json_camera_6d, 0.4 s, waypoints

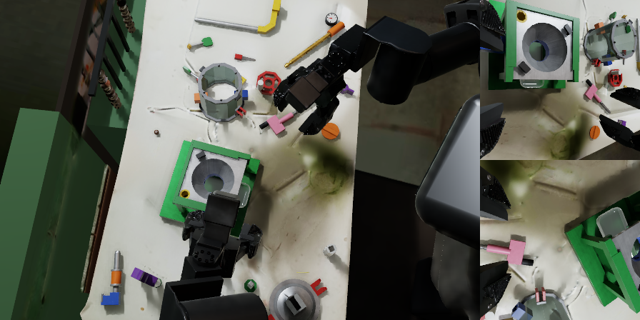R 113 -91 1107, -34 45 83, -70 -71 10, 52. L -25 116 972, 14 -28 95, 97 24 -7, 65. Camera 1105, 0 -30 -96
{"right": {"position": [0.113, -0.091, 1.107], "rotation": [-0.627, 0.550, -0.552, -0.703, -0.705, 0.095], "gripper": 0.052}, "left": {"position": [-0.025, 0.116, 0.972], "rotation": [0.210, -0.928, -0.309, 0.967, 0.243, -0.074], "gripper": 0.065}}

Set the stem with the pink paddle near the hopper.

{"right": {"position": [0.093, -0.102, 1.127], "rotation": [-0.806, 0.435, -0.402, -0.554, -0.793, 0.254], "gripper": 0.059}, "left": {"position": [-0.025, 0.116, 0.972], "rotation": [0.209, -0.928, -0.309, 0.967, 0.243, -0.074], "gripper": 0.065}}
